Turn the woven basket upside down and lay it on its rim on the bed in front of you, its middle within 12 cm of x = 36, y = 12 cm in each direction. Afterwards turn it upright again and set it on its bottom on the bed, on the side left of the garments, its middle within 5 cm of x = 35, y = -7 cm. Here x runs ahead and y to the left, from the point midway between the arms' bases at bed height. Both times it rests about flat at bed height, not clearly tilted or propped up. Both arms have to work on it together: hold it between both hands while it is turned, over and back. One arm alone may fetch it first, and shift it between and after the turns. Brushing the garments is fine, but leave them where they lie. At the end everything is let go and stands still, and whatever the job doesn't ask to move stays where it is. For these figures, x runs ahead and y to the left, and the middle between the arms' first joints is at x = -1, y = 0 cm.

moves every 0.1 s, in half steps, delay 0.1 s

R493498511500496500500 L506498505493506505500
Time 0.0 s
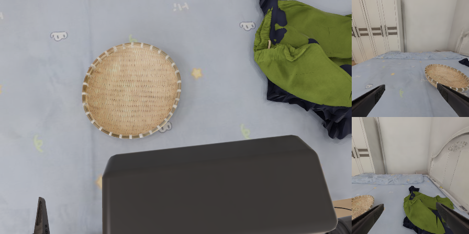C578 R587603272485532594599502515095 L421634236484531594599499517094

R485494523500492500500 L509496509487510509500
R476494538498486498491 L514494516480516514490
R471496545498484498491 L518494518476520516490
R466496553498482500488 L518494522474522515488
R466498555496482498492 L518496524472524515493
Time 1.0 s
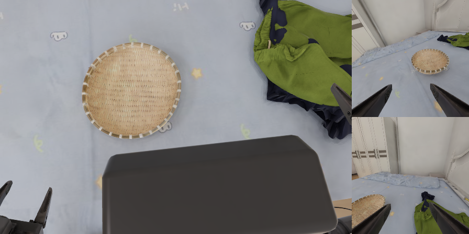C578 R573601290461531586591500541068 L429630246507558581595522477068

R455520560498480500492 L520506538475534507492
R453526559498478500488 L518508540475534505488
R453528559498478498491 L501510544477524506491
R453534559498478500486 L511512545480532502487
R452538557500476500490 L511516547480532500491
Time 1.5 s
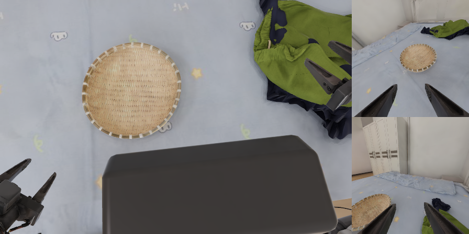C578 R561604303445530578581500558049 L435630255524571566582522446049

R470532539498486498495 L505514533486520499495
R470534537498488500491 L505516533488520497490
R459532540502482500491 L506518539488528497491
R468530535500486500494 L502516534488520497495
R466544535498484500489 L500524536489518493489
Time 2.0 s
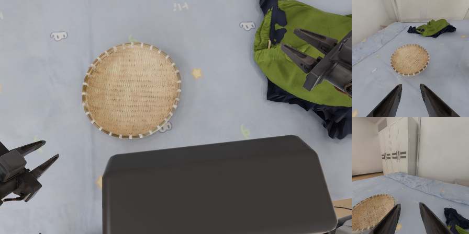C578 R552610312433528569571499570034 L437632264538576552567516428034

R458546536502480500490 L504522541491526491490
R464540532502484500494 L498522538491520493495
R463554528498484500489 L496528538491520491489
R457554528502480502489 L497530542495524487489
R461550526502482502494 L496532542495520487494
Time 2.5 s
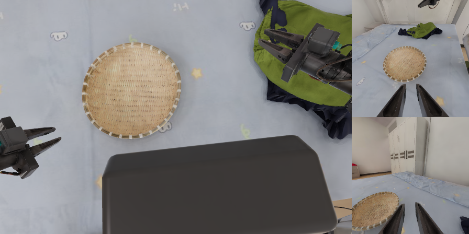C578 R543618318423526558560498580018 L438635272553575540551509415017

R463564524500482500492 L494538542495518487492
R459564522502480502492 L493538544498520484492
R460566520500482502500 L491540543498518484500
R461574512500482502496 L485548543498514484496
R459574508504480502500 L485550543502514482500
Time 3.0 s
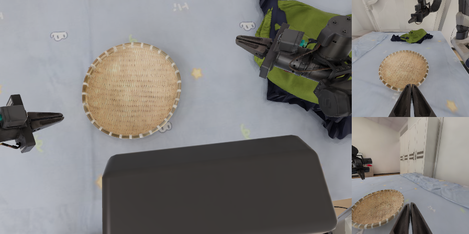C578 R533630322413522545545497589002 L438642283568567530536505407002

R459578506502478502500 L483552542502514480500
R462582502502480502500 L482556538502512480500
R464580498502480502500 L480560538504508480500
R465584492502480504500 L478562536504506480500
R478556498500488502500 L486544521499504488500
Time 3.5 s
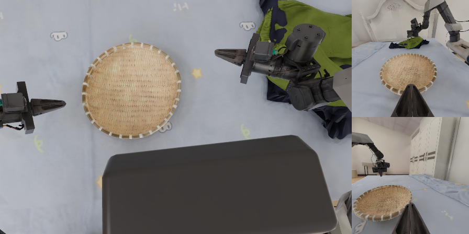C578 R524646321406517529528494596000 L435651293581552526526508404000

R481558492500488502500 L484546518501502488500
R475558485504484504500 L481548524510502485500
R474568483504484504500 L477558526508500483500
R481560486500490502500 L484550514501500488500
R487548489500492502500 L487542511501498490500
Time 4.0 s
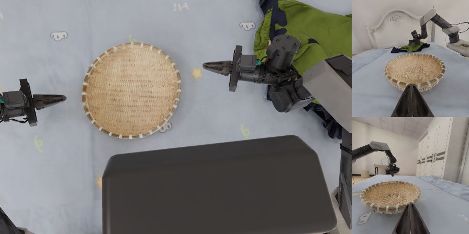C578 R518659318402513517516493598000 L431661299587540527525511404000

R489538487502490502500 L487534509505498492500
R489534487504492502500 L487532507505498492500
R491534489502494500500 L489530505503498494500
R493528491502494500500 L491526505503498494500
R494520495 L493520505
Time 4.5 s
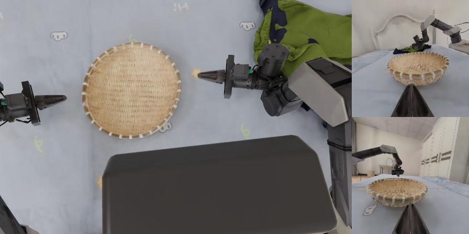C578 R516666314401511510509491599000 L428666301589534530527513405000

R494518495500496502500 L494518503502500496500
R494516495 L494516501
R496518496502498500500 L494520501500498496500
R496516496502496500500 L496518504
R496510498 L498514502
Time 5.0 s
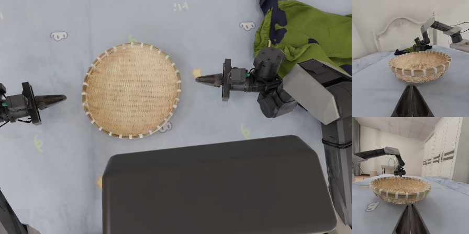C578 R515670313401510507506491599000 L427669302590531532528515405000

R498506502 L498508500
L500504500
hold
hold
hold
hold
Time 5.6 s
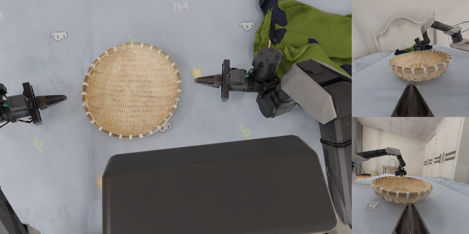C578 R514670313401509506505490599000 L426670302590530532528515405000

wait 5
R483502494 L520500500
R465506490 L540500502
R451506487 L558492500
R449506488 L560486502506504501500
R458502483500498502500 L550488499506506499500
R466502478500494504500 L541490494504506496500
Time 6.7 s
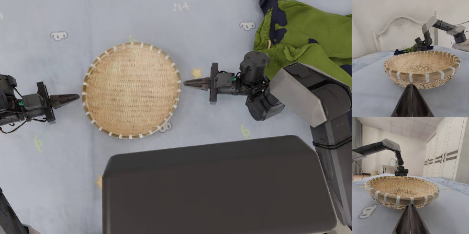C578 R505671310401509506505489599000 L436672303590529532529514405000

R481498486 L523490496
R481492486 L523486494500506496500
R488474481494494503500 L529472489495504493500
R495458471487494505500 L534462486489502491500
R511442457479494504500 L550446469481500488500
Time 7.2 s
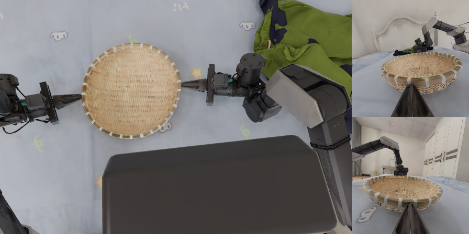C578 R505671310401510506506493600000 L437670302590529532530512405000

R522430446473494505500 L561436456475500485500
R533422435469494505500 L575430440471500485500
R538422428468494503500 L580428434470500483500
R536424431472494501500 L578434434474502483500
R533430435476494501500 L573442435478504484500
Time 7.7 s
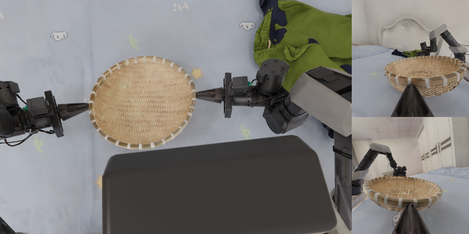C578 R515661298401512504507523597000 L448659292591528532537482409000

R527438440479494504500 L569450441481506486500
R527442439477494504500 L569452439480506484500
R525448438476492501500 L567454443480506484500
R520450444480490502500 L562458444483508486500
R504458460491490505500 L546468461493510489500
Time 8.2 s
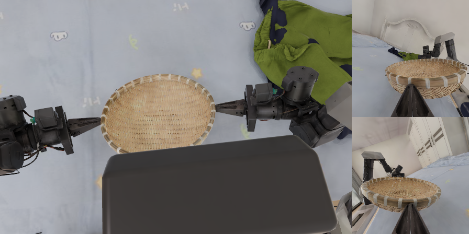C578 R525652287401516503510545589000 L458651280592526530539459418000

R500464464491492505500 L542472466491510487500
R502468462485490504500 L544474467485510486500
R502470460484490502500 L544474465487512487500
R500468466489490505500 L540474468491512487500
R495470467491490505500 L537478472493510489500
